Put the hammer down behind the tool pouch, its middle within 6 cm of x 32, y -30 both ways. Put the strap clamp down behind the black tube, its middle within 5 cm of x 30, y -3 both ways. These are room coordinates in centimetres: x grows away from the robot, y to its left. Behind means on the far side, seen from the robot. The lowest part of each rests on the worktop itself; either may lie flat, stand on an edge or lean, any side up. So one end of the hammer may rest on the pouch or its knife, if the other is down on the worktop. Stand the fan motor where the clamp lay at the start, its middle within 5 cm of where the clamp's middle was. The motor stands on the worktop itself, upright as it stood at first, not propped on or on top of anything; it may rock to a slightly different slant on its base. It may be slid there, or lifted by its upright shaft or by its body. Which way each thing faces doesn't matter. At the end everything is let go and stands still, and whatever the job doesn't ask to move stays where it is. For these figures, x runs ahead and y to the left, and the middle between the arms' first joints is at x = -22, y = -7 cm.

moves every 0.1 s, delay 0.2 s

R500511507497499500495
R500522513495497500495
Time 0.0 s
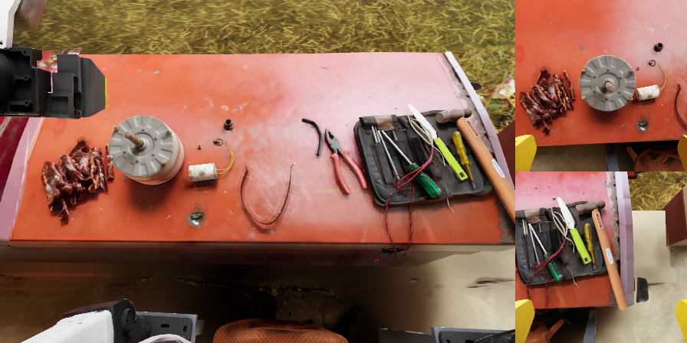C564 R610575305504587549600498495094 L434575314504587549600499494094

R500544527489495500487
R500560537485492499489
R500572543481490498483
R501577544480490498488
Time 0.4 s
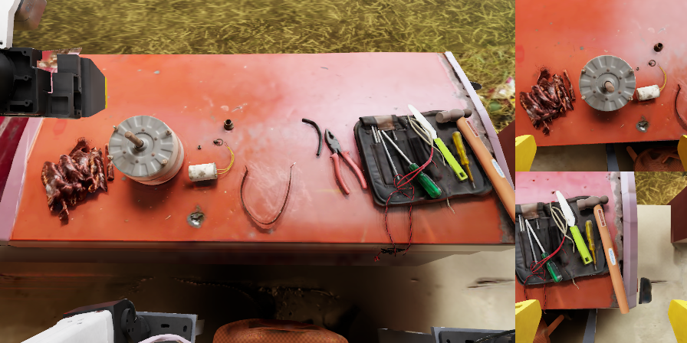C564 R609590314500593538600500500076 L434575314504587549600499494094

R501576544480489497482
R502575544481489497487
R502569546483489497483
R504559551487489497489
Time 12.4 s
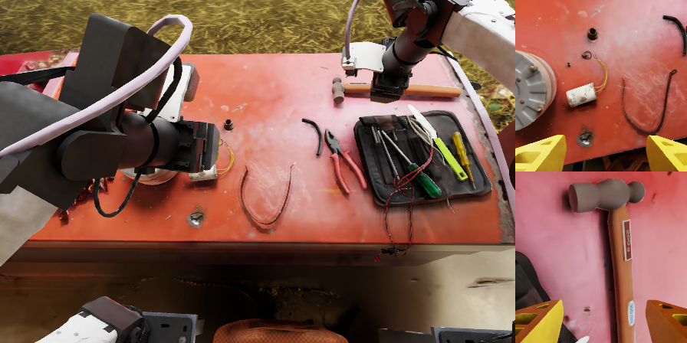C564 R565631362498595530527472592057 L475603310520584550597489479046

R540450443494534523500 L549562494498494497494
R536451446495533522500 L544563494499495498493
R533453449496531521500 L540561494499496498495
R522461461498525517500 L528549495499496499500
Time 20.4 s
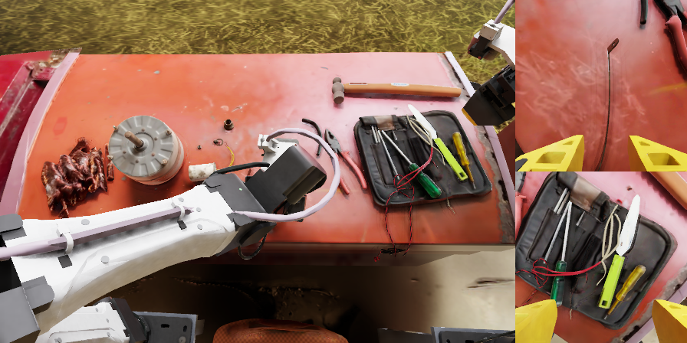C564 R589610332481596522579502561063 L507639306526583549596483479028

hold
hold
hold
hold
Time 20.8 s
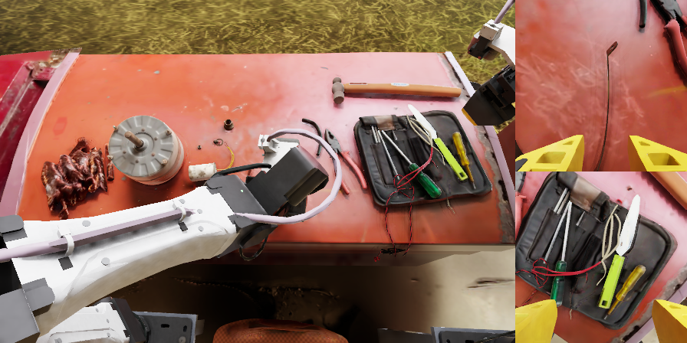C564 R589610332481596522579502561063 L507639306525583550596483479028

L505512505
L508523509
L508532511499502501500
L506533512499502502500
L503526508498503502500
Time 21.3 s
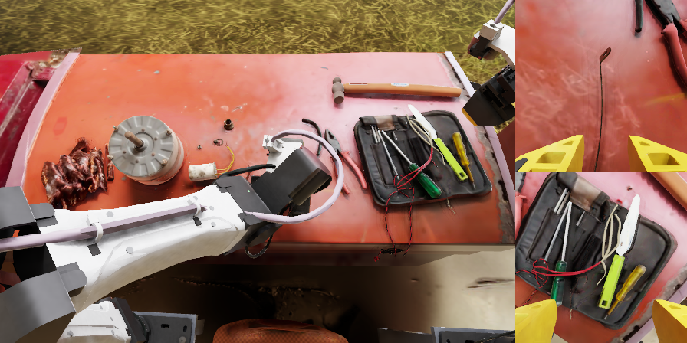C564 R589610332481596522579502561063 L511645310528581552596481479028

L499521506498502503500
L499513507
L500510506
L499507506
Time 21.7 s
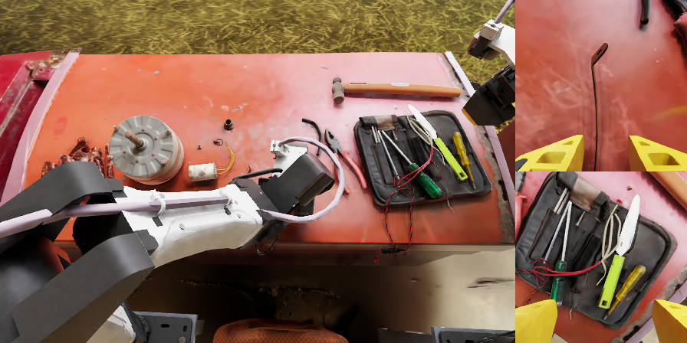C564 R589610332481596522579502561063 L512650311527582551596482478028

L499505506
L500502506
L500502505
L499501505499502500472
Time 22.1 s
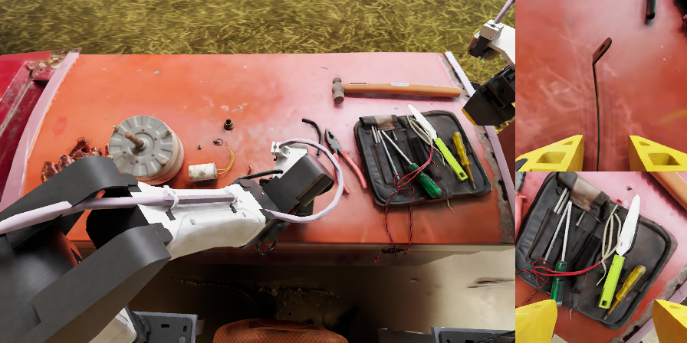C564 R589610332481596522579502561063 L512652311526582551596483478028

L499501505499502500472
L499501505499501500492
L500501504
L501501503
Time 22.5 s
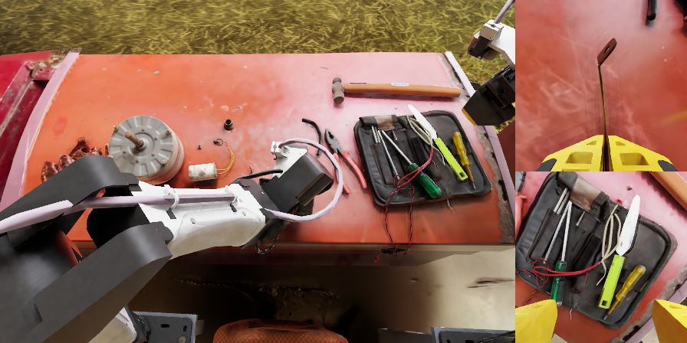C564 R589610332481596522579502561063 L512652312526582551596483478002

L501501503
L501501502
hold
hold
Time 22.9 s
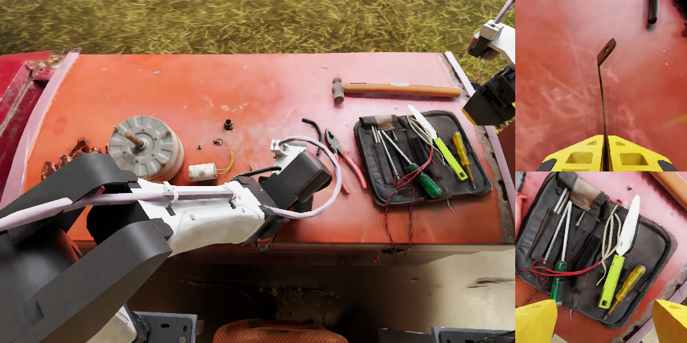C564 R589610332481596522579502561063 L512652312527582550596483477002

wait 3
L501489501
L502477503
L505463505
L509449510503500497500
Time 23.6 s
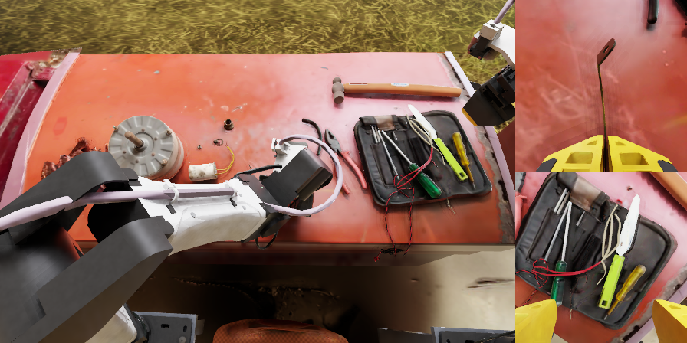C564 R589610332481596522579502561063 L512652312524585547596485478001

L512451511505500494500
L511461510506500493500
L505476505505500496500
L501483502503500497500
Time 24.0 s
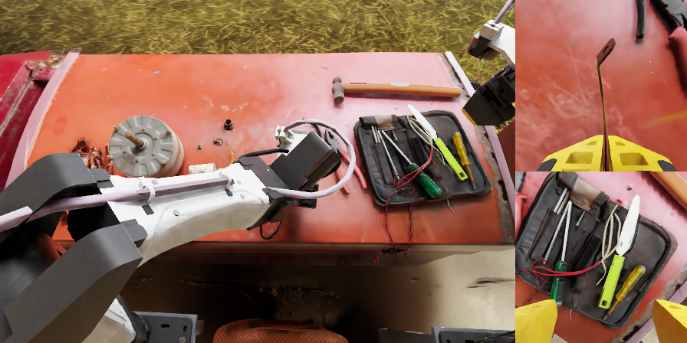C564 R589610332481596522579502561063 L514644314525585547596484478001

L501483502504500497500
L501485502503500497500
L501490502
L500497501
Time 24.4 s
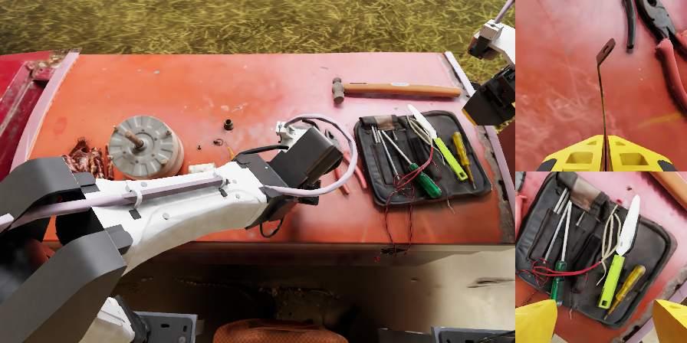C564 R589610332481596522579502561063 L514640314527583549596482477001

hold
hold
L501500513500503501500
L503499525499505501500
L508500548496510500500
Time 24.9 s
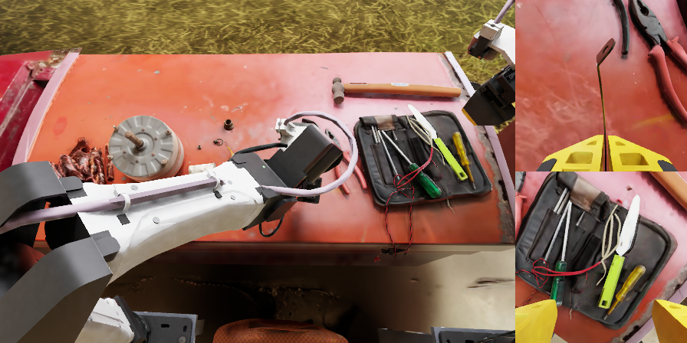C564 R589610332481596522579502561063 L514639315527583549596482477002

L513507561493516501500
L516512568491520502500
L519512569491524501500
L523512567491526499500
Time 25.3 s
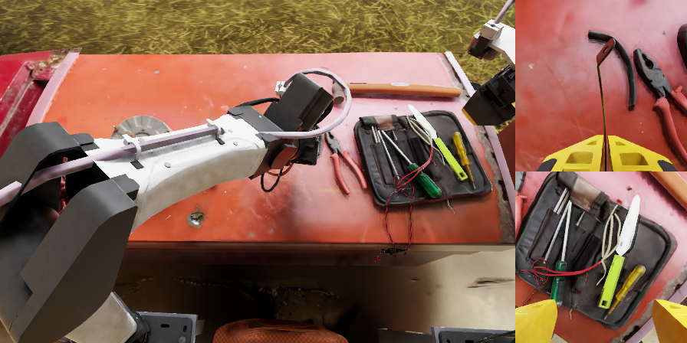C564 R589610332481596522579502561063 L514637337529585545594483472002

L524513566492526497500
L522523554494521497500
L520532542496516496500
L517542526496511498500
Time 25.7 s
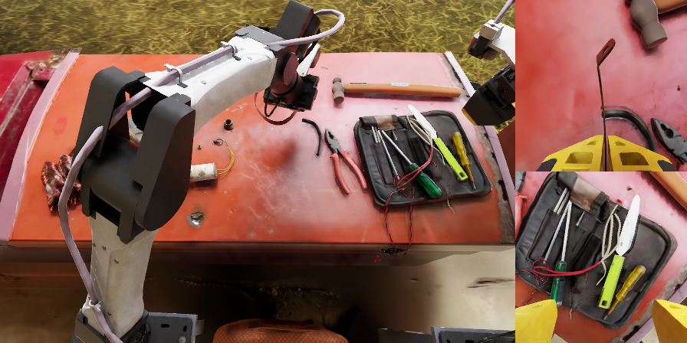C564 R589610332481596522579502561063 L518637362536588532588480456002

L514548518497508498500
L509545508496505499500
L506540502496503499500
L505527501498502498500
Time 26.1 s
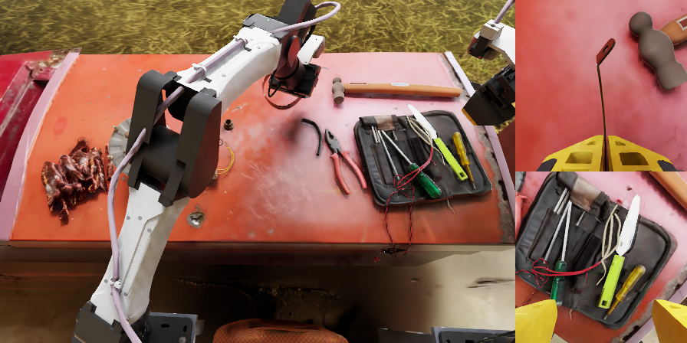C564 R589610332481596522579502561063 L522647370538588527584479450002

L505519500498502498500
L504517497497502499524
L503516496496501499524
L503516496496501499515
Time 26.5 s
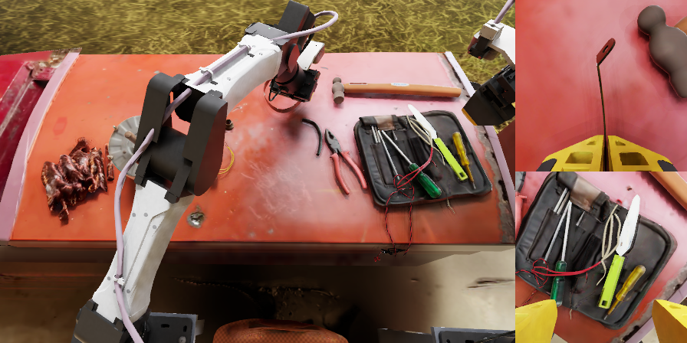C564 R589610332481596522579502561063 L522649371539588528583479449016

L503516496496501499500
L502517496496501499500
L503517496496501499500
L503517496496501499500
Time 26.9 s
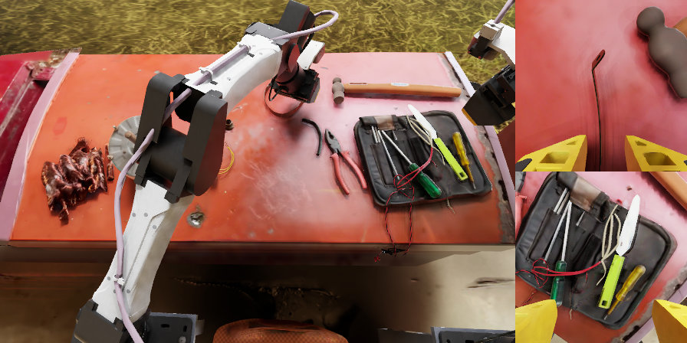C564 R589610332481596522579502561063 L522649371539587528583479448024

L502516497497501499500
L501513497
L500507498
L500503499
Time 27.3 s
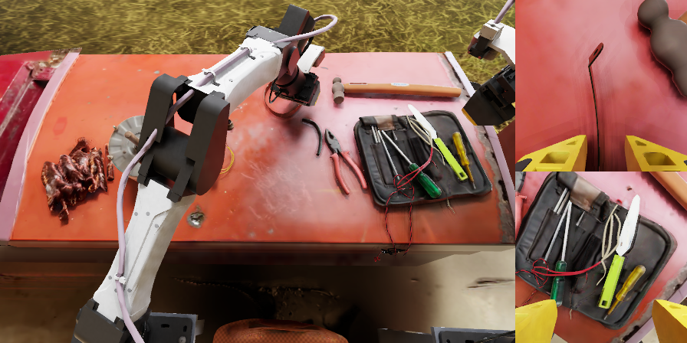C564 R589610332481596522579502561063 L523653370540588525582477448024

L499503499
L499504498
L498504498
L498504498
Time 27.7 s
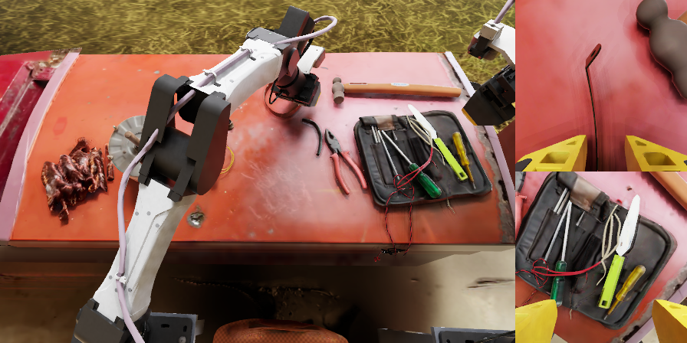C564 R589610332481596522579502561063 L523653371541587526582477448024

L498503498
L499501499
hold
L500497501
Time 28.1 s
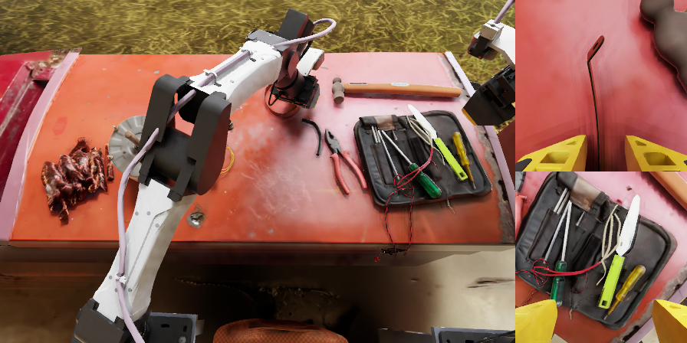C564 R589610332481596522579502561063 L523654370541588525582477448024

L500497501
L500497501
L500497501
L500497501
L500498501
L500498501
L500498501
L500498501
L501485502502500499500
L502472503504500498500
L503450506508500495500
L505430507511500493500
L495415502512498493500
L484412495511495494500
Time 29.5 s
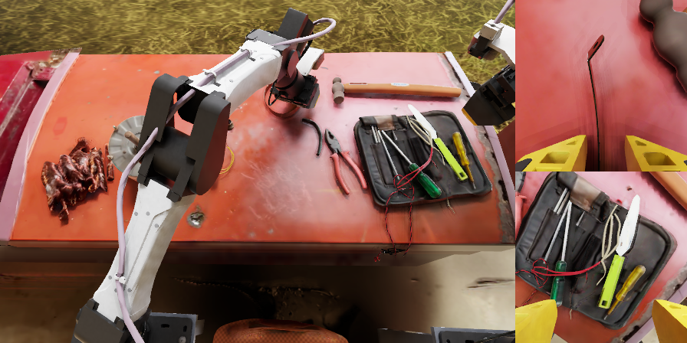C564 R589610332481596522579502561063 L523649371542587527582477448024

L460429481505490498506
L440447470499486503506
L427462463496482506507
L422467461495481507500
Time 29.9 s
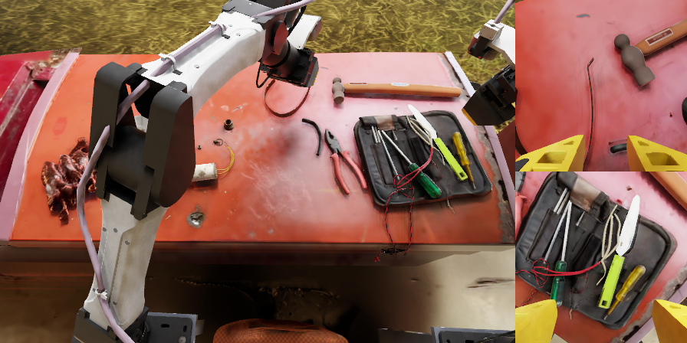C564 R589610332481596522579502561063 L513627365543584534584477451029

L422468459495481507506
L423468458495481507500
L424468458496481508506
L424471458496481508500
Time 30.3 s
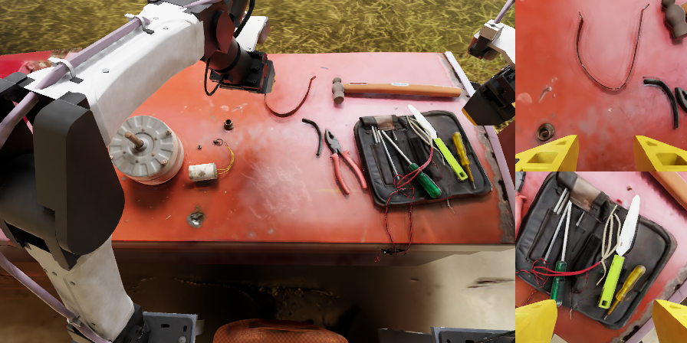C564 R589610332481596522579502561063 L487618351529590533593480471037

L423477458495480509505
L422482457494479510500
L423489458492477511500
L425494458491476512500
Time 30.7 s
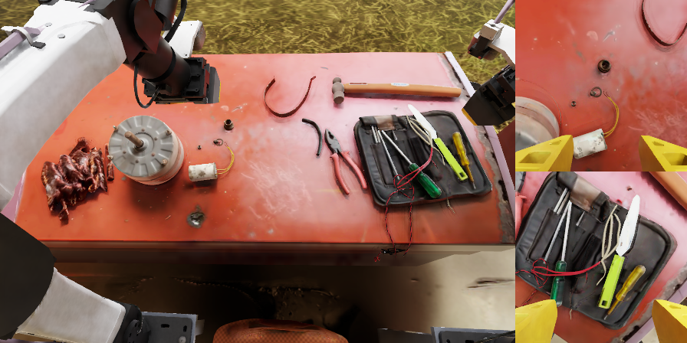C564 R589610332481596522579502561063 L458609335513595529599488495044

L440498467493479511500
L454500473495483509500
L475500484497490507500
L487499489498495505500
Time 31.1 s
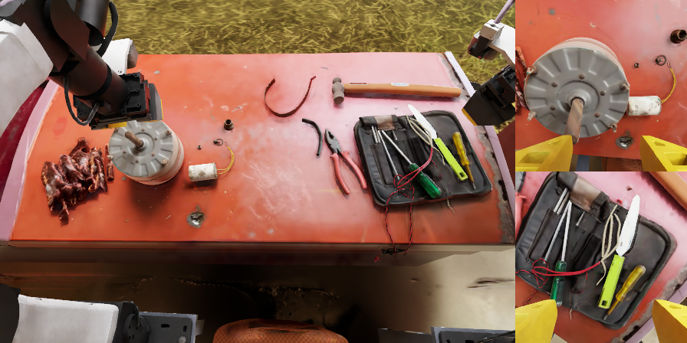C564 R589610332481596522579502561063 L441609326500597523599496515044

L495499493499497503500
L496498494500498502500
L496498494
L496498494
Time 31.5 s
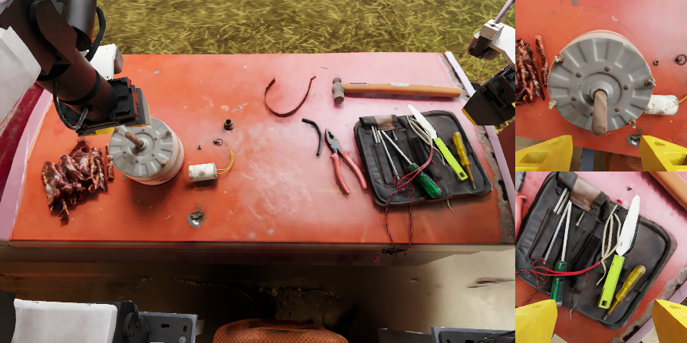C564 R589610332481596522579502561063 L439609325497598522598499519044

L497498495
L498499497
hold
hold
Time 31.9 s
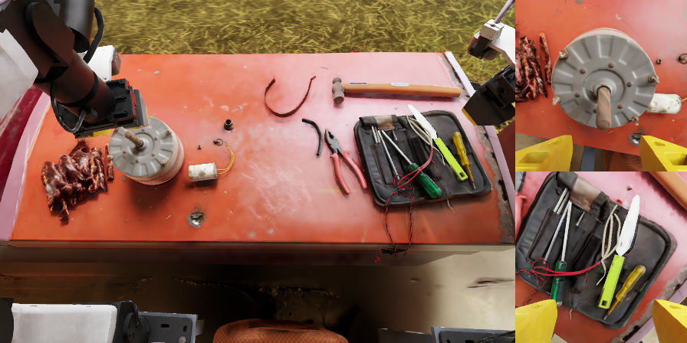C564 R589610332481596522579502561063 L438608323496597522598500520044

hold
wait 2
L500512502499501500494
L499525504499502500494
L499533507500502500491
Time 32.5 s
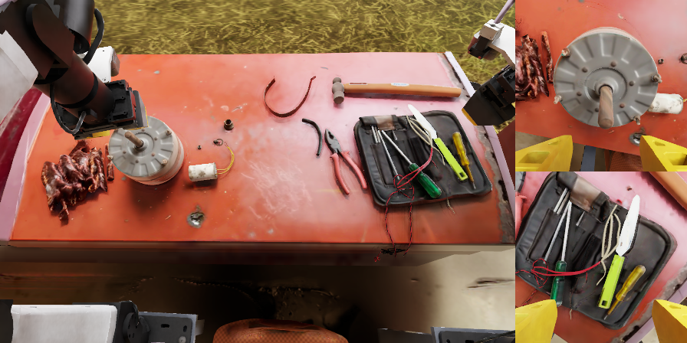C564 R589610332481596522579502561063 L438609323495598521598500520042

L499534508499503500494
L500528507498503500500
L500523506498503500500
L500519505498503500500
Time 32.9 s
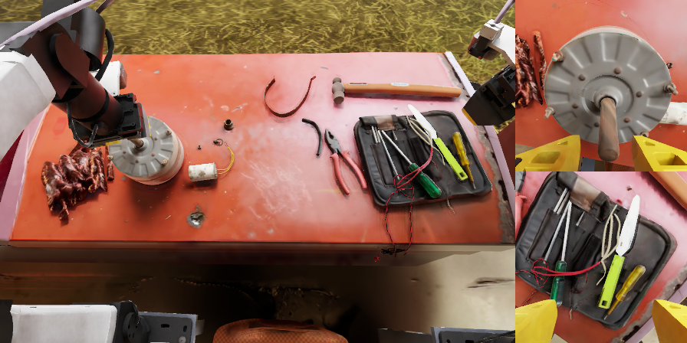C564 R589610332481596522579502561063 L437618324495597522598500520033

L500516505498503500500
L501513505498503500500
L501512505
L501510505
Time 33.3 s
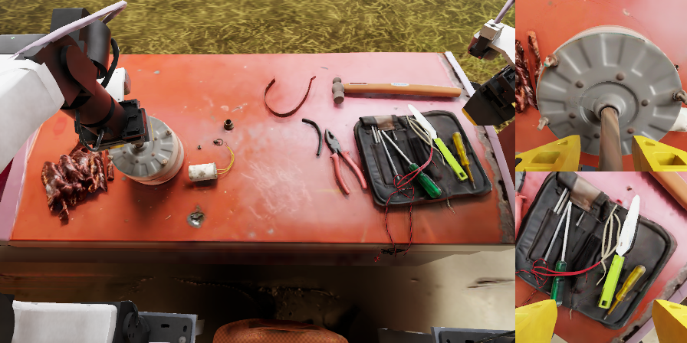C564 R589610332481596522579502561063 L437621324495598522598500520033

L501509505
L501509504
L501508505
L501507503499502500467
